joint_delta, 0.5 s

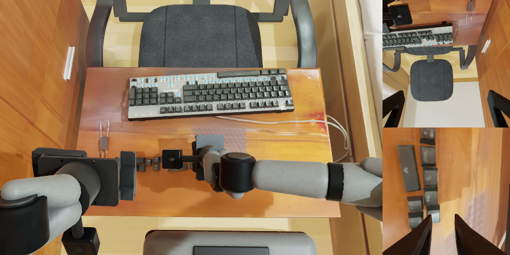R joints -44 17 -83 -102 12 59 -8, 372 88 40, 33 27 -90, 94 3 35, 24. L joints 46 78 109 -142 22 -68 -92, 277 247 350, 57 1 -82, 2 100 2, 89. Camera 148 95 852, 34 2 -94, 2 -100 -1

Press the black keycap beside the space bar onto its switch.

R507497495502493505512499
